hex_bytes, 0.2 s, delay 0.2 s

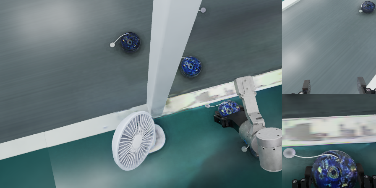R 262 1019 172, -13 87 48, 97 0 26, 64. L -392 844 133, 37 58 72, 88 1 -47, 71. Camera 1054, 0 98 22, 100 0 0

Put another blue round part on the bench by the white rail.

7C98038218008008003F4800800800800800800000
